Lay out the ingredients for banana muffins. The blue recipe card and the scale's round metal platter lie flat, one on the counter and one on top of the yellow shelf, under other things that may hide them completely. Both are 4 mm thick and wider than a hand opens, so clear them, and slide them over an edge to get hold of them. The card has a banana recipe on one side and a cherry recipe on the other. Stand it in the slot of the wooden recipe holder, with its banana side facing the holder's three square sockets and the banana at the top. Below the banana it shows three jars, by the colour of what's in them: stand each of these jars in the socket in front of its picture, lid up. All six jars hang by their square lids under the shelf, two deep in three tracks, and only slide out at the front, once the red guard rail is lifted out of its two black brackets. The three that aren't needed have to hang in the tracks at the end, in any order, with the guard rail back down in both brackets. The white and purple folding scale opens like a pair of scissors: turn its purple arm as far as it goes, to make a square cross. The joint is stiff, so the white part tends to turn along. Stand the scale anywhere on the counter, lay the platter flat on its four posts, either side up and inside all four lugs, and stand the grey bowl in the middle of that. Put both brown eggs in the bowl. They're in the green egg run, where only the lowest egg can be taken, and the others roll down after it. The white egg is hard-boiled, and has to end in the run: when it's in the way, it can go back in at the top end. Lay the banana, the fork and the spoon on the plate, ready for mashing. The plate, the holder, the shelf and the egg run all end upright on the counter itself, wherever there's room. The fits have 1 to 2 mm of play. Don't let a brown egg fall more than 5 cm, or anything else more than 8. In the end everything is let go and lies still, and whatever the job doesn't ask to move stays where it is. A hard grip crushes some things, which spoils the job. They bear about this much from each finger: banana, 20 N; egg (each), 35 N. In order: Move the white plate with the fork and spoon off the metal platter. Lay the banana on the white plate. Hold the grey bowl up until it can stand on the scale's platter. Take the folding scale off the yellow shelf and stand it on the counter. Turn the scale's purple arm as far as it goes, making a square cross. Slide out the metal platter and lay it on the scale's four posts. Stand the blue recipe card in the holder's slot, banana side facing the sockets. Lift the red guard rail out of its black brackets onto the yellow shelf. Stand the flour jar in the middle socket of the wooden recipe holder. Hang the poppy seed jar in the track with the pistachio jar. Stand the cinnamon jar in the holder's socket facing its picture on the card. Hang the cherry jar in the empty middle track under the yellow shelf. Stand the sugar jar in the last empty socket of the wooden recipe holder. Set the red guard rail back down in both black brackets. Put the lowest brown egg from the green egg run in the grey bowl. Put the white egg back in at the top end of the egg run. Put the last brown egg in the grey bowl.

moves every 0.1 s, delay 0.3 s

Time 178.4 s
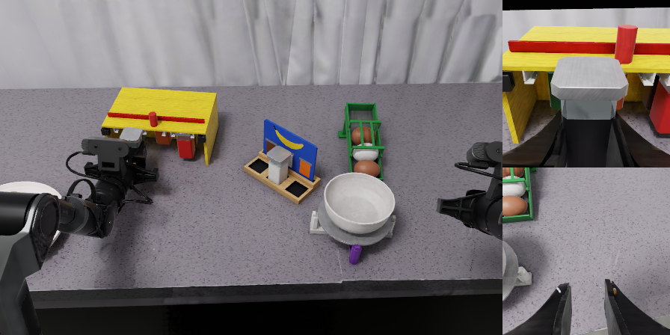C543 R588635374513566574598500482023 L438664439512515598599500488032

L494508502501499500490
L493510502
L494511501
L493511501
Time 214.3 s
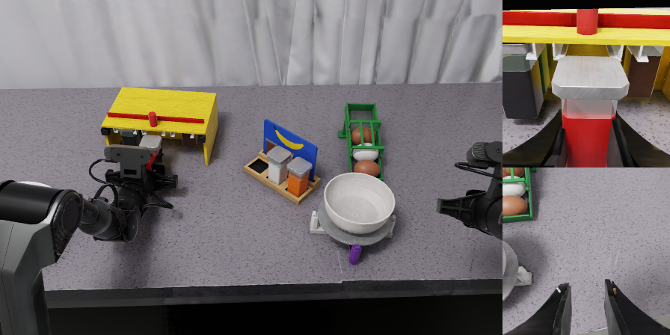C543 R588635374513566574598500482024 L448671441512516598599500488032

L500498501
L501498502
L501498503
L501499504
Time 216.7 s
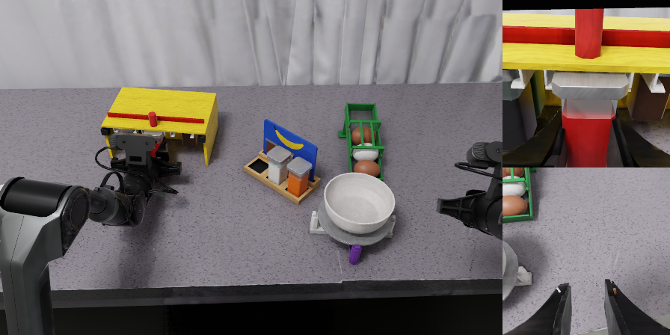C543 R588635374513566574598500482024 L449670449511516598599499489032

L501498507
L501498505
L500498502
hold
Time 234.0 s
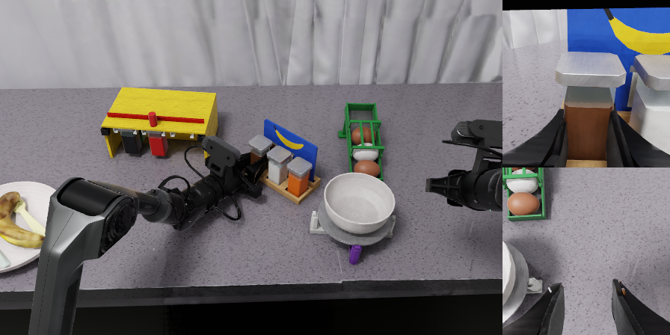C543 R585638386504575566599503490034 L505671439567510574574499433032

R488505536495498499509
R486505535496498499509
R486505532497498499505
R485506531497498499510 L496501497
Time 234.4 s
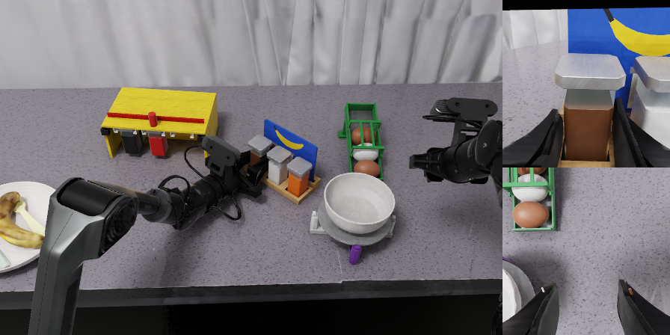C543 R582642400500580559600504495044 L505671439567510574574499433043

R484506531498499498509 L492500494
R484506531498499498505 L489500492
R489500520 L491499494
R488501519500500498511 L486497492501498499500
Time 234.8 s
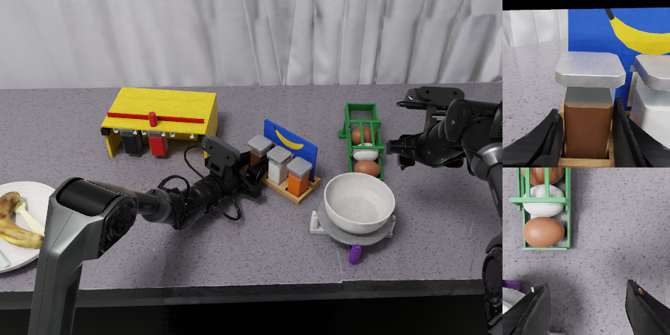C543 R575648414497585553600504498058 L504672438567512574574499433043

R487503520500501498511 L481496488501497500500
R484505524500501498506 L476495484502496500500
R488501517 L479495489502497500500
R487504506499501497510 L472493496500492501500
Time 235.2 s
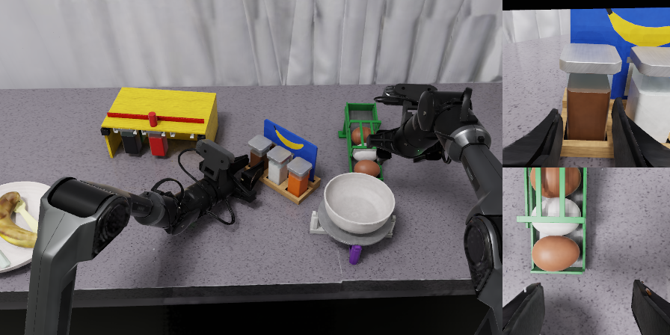C543 R571654422497587549600504498066 L501672435566513574574498433043

R484508498498501497510 L464491500498487503500
R486507495498501497505 L465493502498486504500
R493498495 L461493503497485505500
R500489494 L459493503497485505500
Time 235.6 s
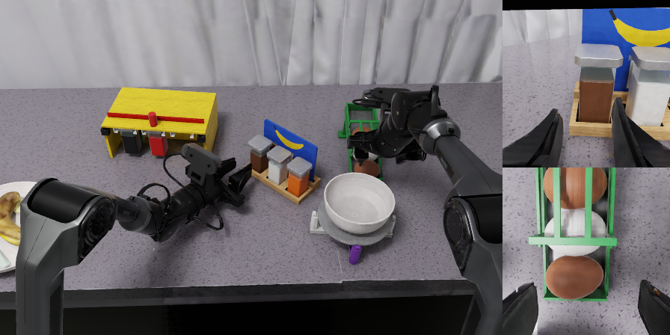C543 R564662429498589545600503498075 L494669431562513577578499437043

R505484493502500497500 L461494502496486504500
R506482493503500497500 L460493502496486503500
R506482493503500497500 L459493502496486503500
R505484493 L459493502497486503500
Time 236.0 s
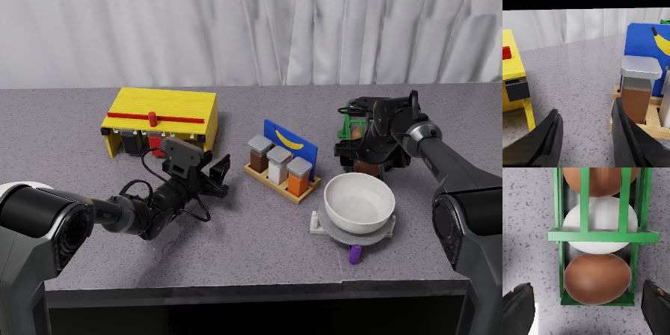C543 R560667429499591542600503498078 L480662431547516587588502452043

R503487495 L458493502497486502500
R501494496 L458493501497486502500
R501499497 L458494501496487502500
L460494506497487501500
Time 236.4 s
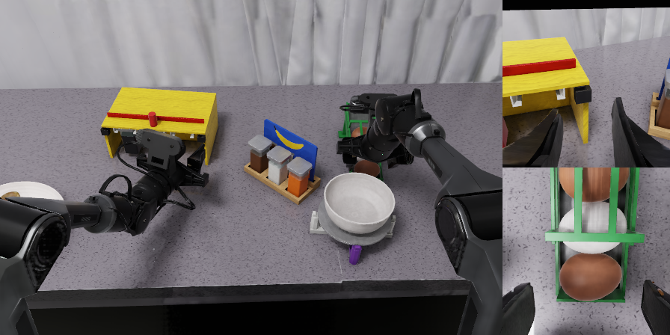C543 R561663428500589545600501498078 L468656431533518593594502466043

L465496510497489500500
L470497512498491500500
L476496513499493501500
L485498511499495501500
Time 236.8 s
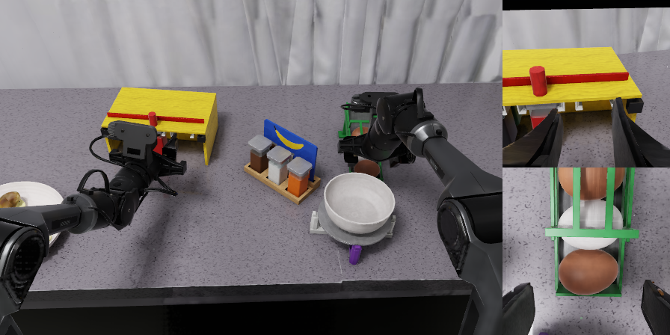C543 R561663427501590544600500498078 L454651432519520596598500481043

L492501513500497502500
L496503515
L497505517500499502500
L498508517
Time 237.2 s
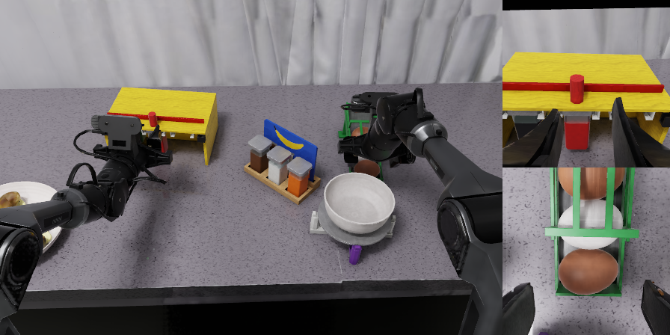C543 R561663427501590544600500498078 L449648434513520597599499487043

L499510516
L499510515498499502500
L499510515
L499510513
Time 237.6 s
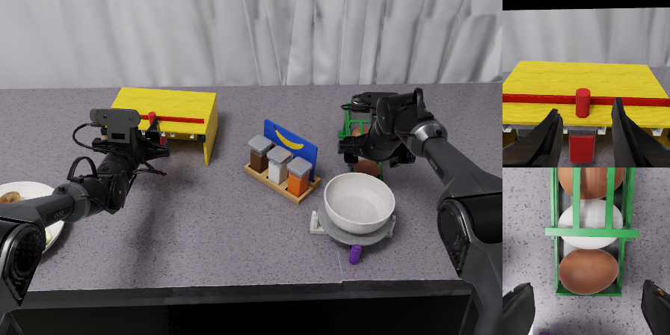C543 R561663427501590544600500498078 L448647437512518598599498488043

L499510510
L499510508
L500510507
L500510506
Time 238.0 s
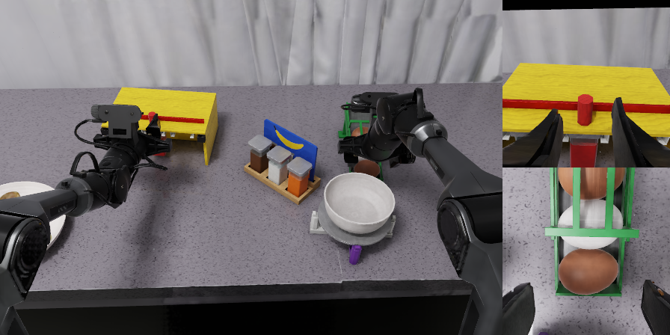C543 R561663427501590544600500498078 L447647440511519598599498489043

L500510506
L500508505
L500504503
hold
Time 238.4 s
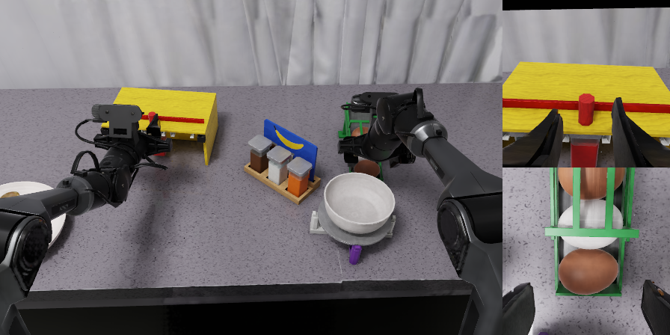C543 R561663427501590544600500498078 L447648441511520597599498490043

hold
hold
L502500508501500500491
L502501514501500500491
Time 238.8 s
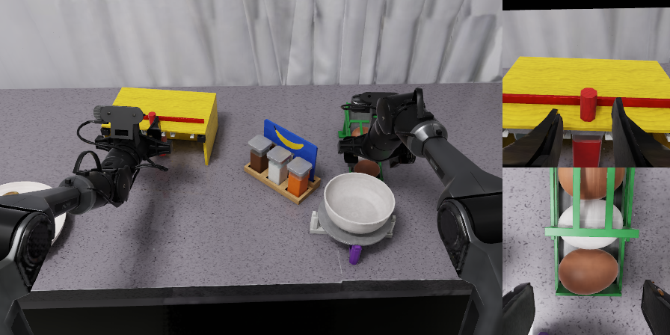C543 R561663427501590544600500498078 L447650441510521597599499490043

L503501516501501500495
L501500511
L501500509
L501500508
L502500508
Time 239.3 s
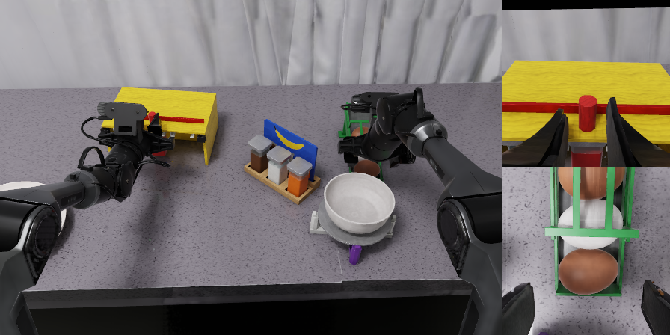C543 R561663427501590544600500498078 L448650446511520597599501489034

L501499507
L501499507
L501499507
L501500506
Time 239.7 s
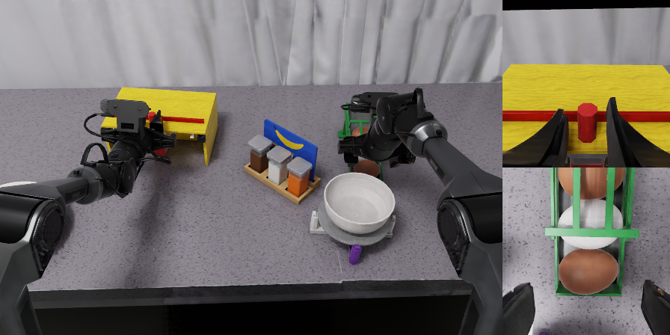C543 R561663427501590544600500498078 L448651449511520597599501488034

L500499503
hold
L500498500
L500497499
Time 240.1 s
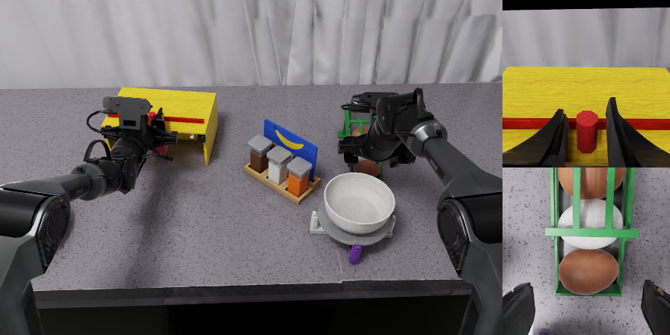C543 R561663427501590544600500498078 L449651451511520597599501488034

L500497499
L500498499
L500497499
L500497499
L500497499
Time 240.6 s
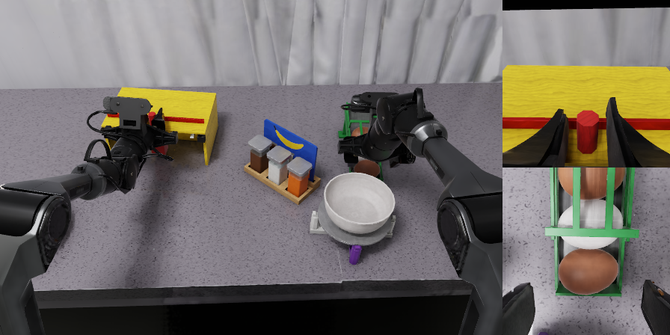C543 R561663427501590544600500498078 L448652451511520597599501488034

L500497499
L500498499
hold
hold
L500500500500500500467
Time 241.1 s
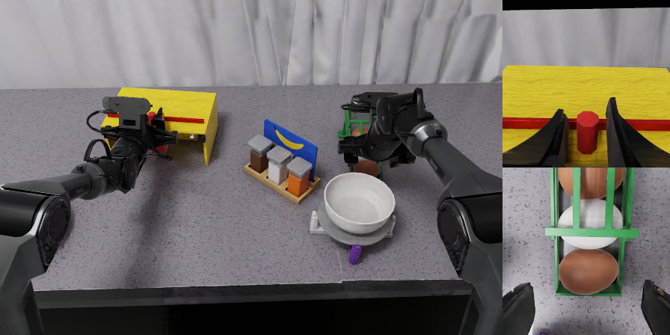C543 R561663427501590544600500498078 L448651451511520597599500489034

L500500500500500500467
L500500500500500500482
L500500500500500500487
L500501500500500500487
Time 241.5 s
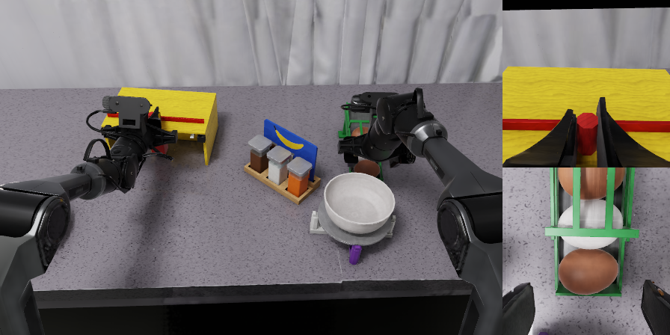C543 R561663427501590544600500498078 L448651451511520597599500489015

L500500500500500500487
L500491497
L499481494500500498490
L500481487501500497490
L500486484502500496490
L500494483501500496490
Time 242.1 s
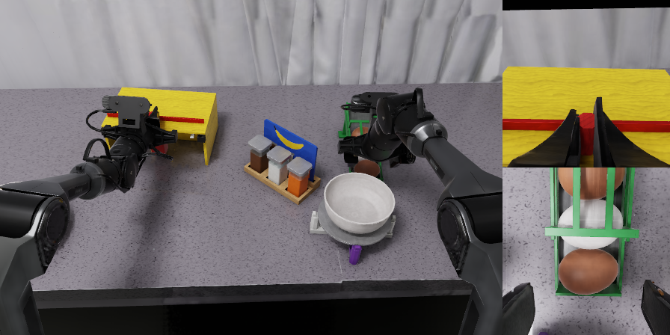C543 R561663427501590544600500498078 L448650451511520597599500488015

L500499485500500496490
L501499488501500497490
L502499492
L503503494501501498490
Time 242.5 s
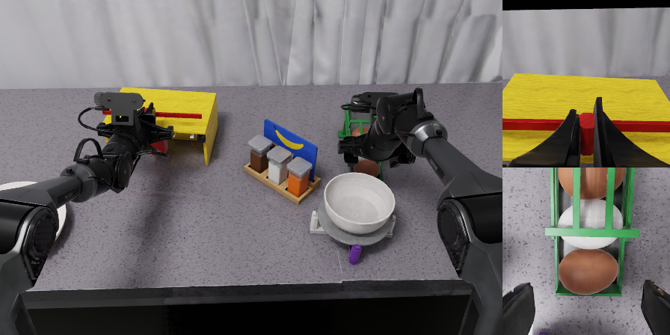C543 R561663427501590544600500498078 L448645445512519597599496489015

L503506495
L503509495
L503510495500500499490
L502507497
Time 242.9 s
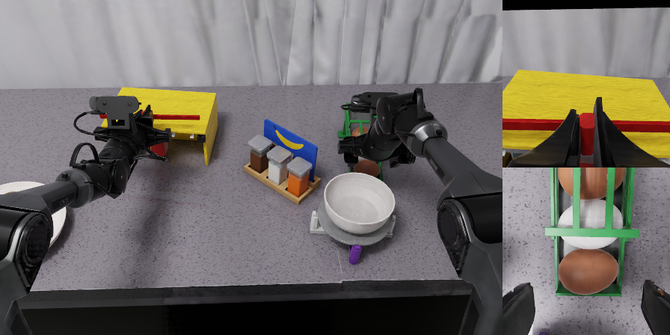C543 R561663427501590544600500498078 L447645443512518598599493489015

L503504499
L503502499
L503502500
L503502500
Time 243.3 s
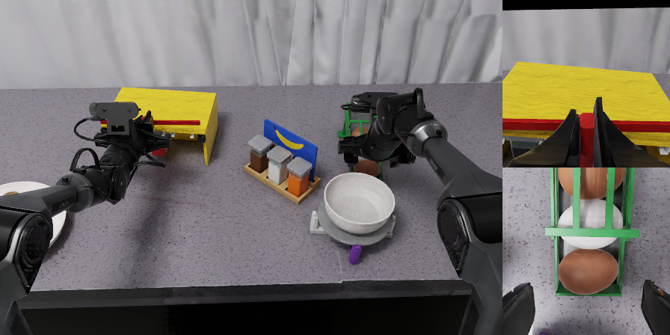C543 R561663427501590544600500498078 L447647442512519598599493489015

L503502500
L503503500
L502503500
L501503500
L500503500
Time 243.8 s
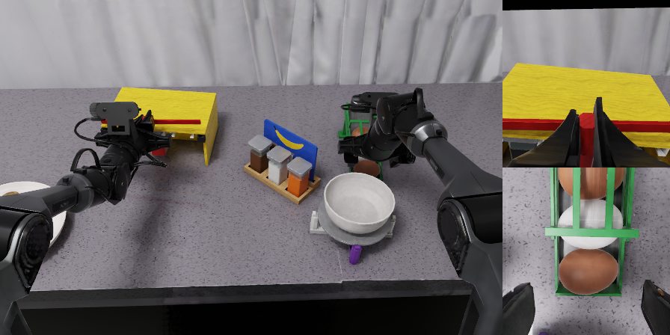C543 R561663427501590544600500498078 L448646442512518598599492489015

L500503500
L500503500
L500502501
hold
hold
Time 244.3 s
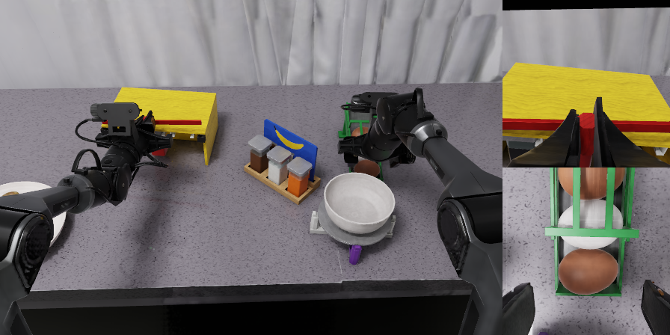C543 R561663427501590544600500498078 L448647442512518598599492489015

hold
hold
L500501500
L500503501499500500490
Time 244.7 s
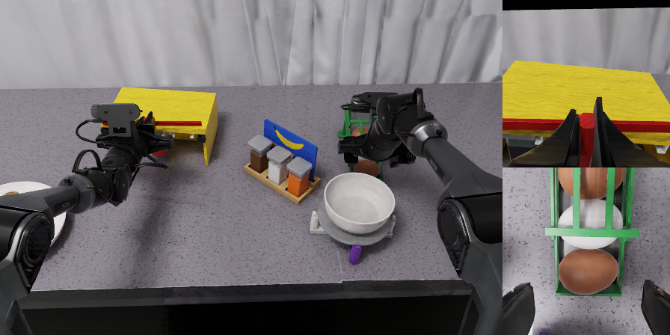C543 R561663427501590544600500498078 L448647442512518598599492489015

L500505501
L500506501
L500507501
L500506500
L500507500
L500507500
L501507500
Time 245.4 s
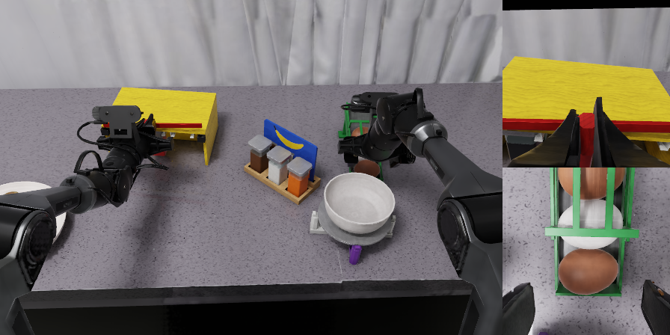C543 R561663427501590544600500498078 L448649442512519597599492489015

L501507500
L501507499
L501508499
L501507499
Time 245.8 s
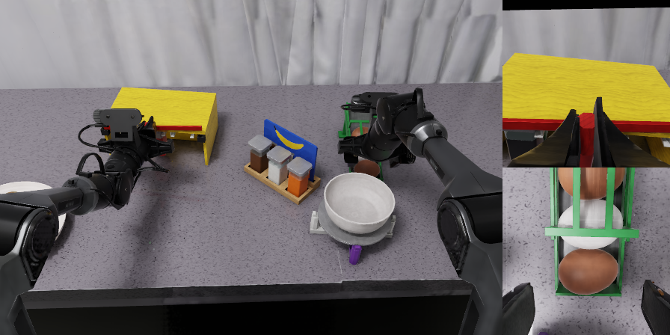C543 R561663427501590544600500498078 L448651443512518598599493490015

L501507498
L501505498
L501503498
L498504499
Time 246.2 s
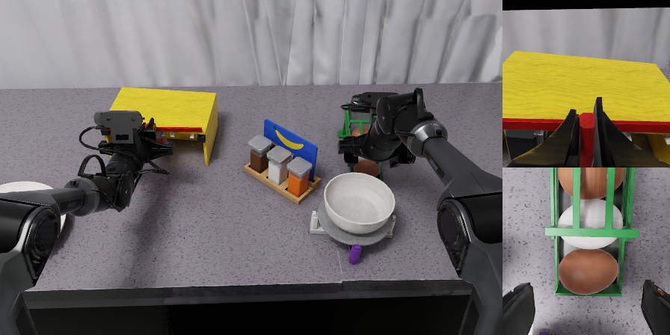C543 R561663427501590544600500498078 L448652443512518598599493490015

L496504499
L495504500
L494503500
L494502500
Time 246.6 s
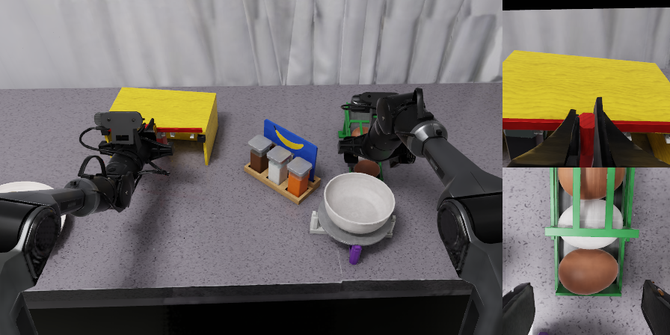C543 R561663427501590544600500498078 L448652442512518598599493489015

L495501500
L497502500
L498502500499499501490
L498502500
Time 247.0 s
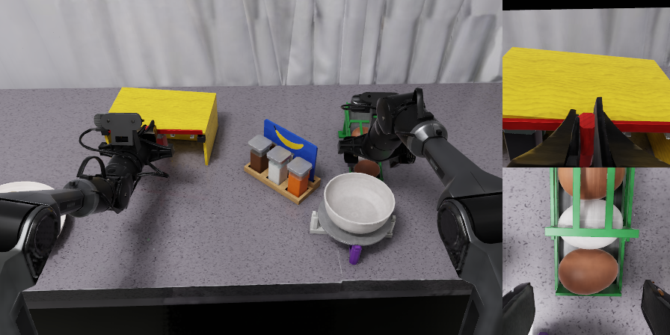C543 R561663427501590544600500498078 L448653442513519597599492488015

L497503501500499502490
L497503501500499502490
L498503500500499503490
L498503500
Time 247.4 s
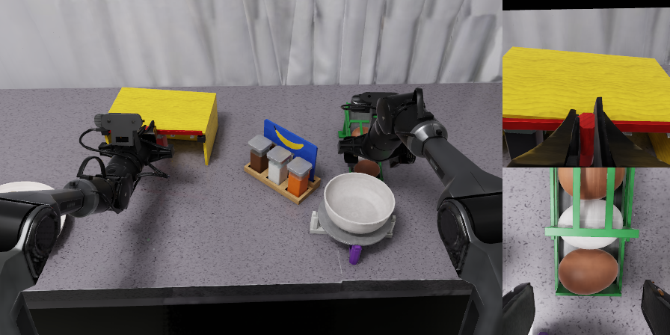C543 R561663427501590544600500498078 L448654442513519597599493488015

L499503500500499503490
L500504500
L500505500500500503490
L500504500
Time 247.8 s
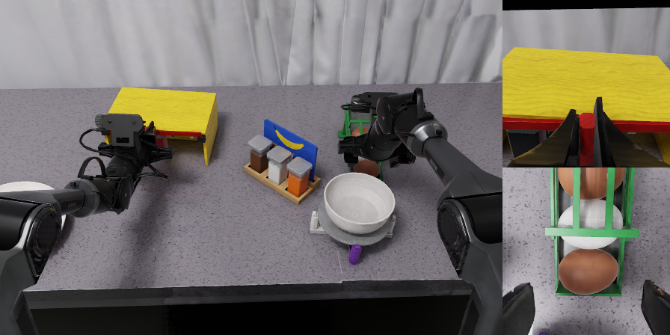C543 R561663427501590544600500498078 L447654443512519597599496489015

L500505500500500502490
L501504500
L501503499
L500503499
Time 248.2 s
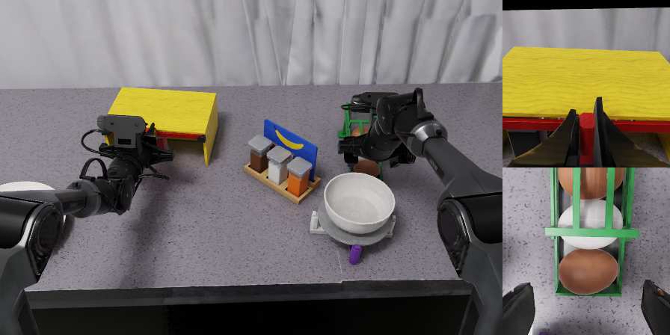C543 R561663427501590544600500498078 L448655443511519598599499489015

L500503499
L500503500
L500503500
L500502500
L500502499
L500502499
L500502500
L500502500
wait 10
R501508503
R502515506499501501500
R503518508
R502519509
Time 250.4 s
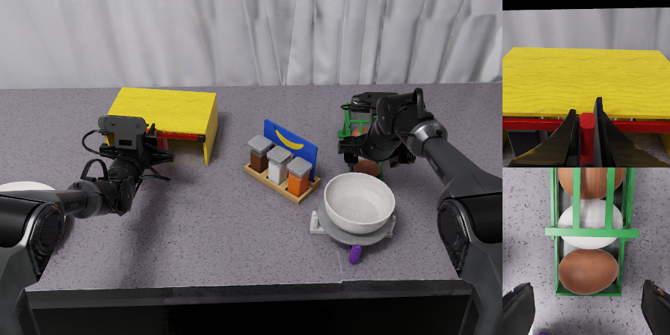C543 R561663427501590544600500498078 L448655443511518598599500489015

R501517508
R500515508
R500512507
R499512506
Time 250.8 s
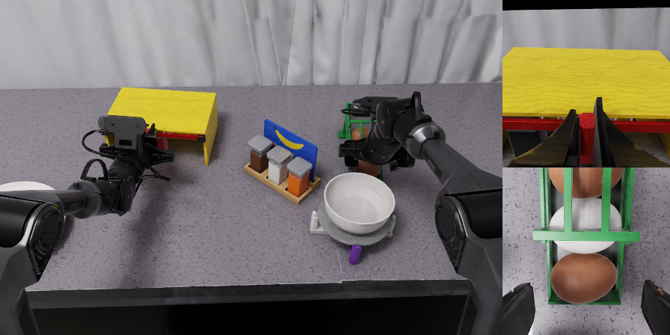C543 R562667429501590544600500497078 L448655443511518598599500489015

R499512506
R499512506
R499510505
R499507504
